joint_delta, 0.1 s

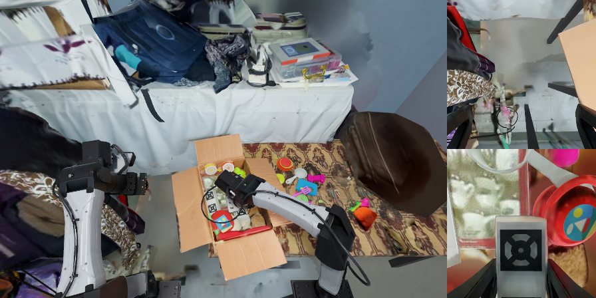R joints 51 110 94 -63 13 36, 287 -16 126, 31 1 -95, 22 -97 6, 46. L joints 13 78 97 -84 6 12, 276 356 294, 45 0 -89, 0 -100 0, 98. Camera -67 44 882, 65 0 -76, -1 -100 0

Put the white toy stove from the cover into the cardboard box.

R507501483542478497494
